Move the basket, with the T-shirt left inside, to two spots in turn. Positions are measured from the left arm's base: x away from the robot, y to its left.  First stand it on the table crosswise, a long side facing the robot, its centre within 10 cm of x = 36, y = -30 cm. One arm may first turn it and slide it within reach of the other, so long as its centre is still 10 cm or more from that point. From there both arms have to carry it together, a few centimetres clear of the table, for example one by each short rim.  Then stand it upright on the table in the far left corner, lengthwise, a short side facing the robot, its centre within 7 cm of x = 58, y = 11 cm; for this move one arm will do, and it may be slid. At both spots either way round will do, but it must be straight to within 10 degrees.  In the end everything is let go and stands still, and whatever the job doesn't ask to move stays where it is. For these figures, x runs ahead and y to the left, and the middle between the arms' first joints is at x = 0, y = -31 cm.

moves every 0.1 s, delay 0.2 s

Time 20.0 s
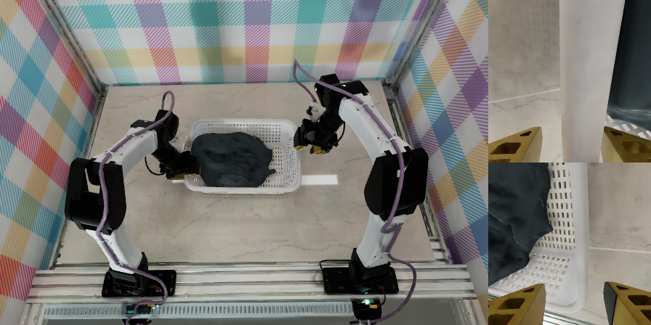C559 R544701379466594498594534494039 L458723370534594499594466501040

R506497500503492499500
R505497501503493499500
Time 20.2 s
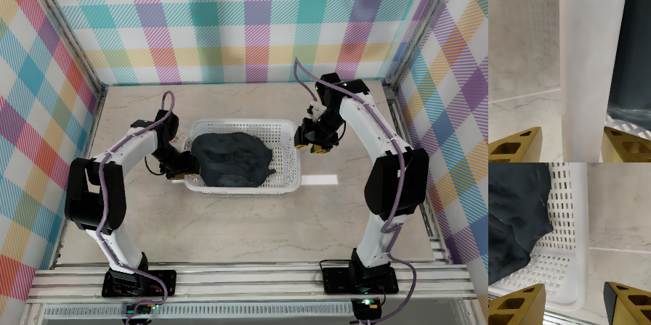C559 R544701379466594498594534494039 L458723370534594499594466501040

R505498502503494499500
R503499502502494499500
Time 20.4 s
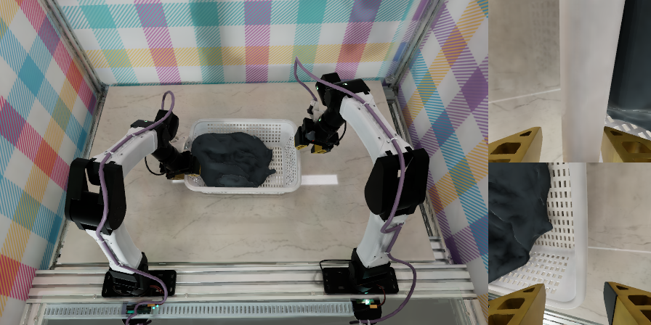C559 R545700379466594498594534495039 L458723370534594499594466501040

R502499501502496499500
hold
